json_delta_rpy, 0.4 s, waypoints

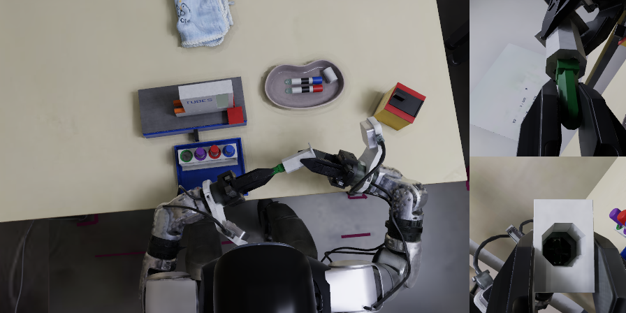R 213 -104 172, 31 93 21, 58 -1 -81, 26. L 194 -38 157, 33 -92 22, -11 -27 -96, 11. Camera 114 31 921, 15 -1 -99, -7 -100 0

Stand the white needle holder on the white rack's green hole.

{"right": {"position": {"x": -2.3, "y": 2.1, "z": -1.8}, "rotation": {"roll": -0.3, "pitch": 0.6, "yaw": 0.9}, "grip": 0.00}, "left": {"position": {"x": -3.5, "y": -1.9, "z": 0.7}, "rotation": {"roll": 2.1, "pitch": -7.3, "yaw": 0.3}, "grip": 0.00}}
